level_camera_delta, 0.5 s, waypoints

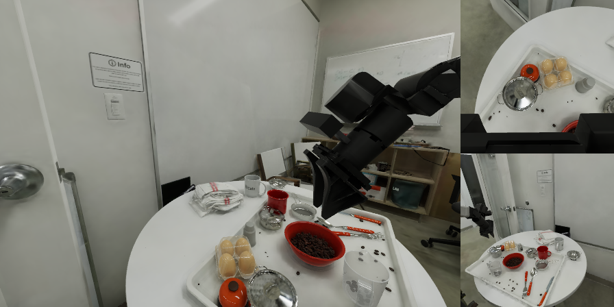R 186 182 304, -61 79 8, 6 -5 100, 35. Camera 426, 0 24 97, 100 -1 0

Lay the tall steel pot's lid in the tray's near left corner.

R457564478496476489493
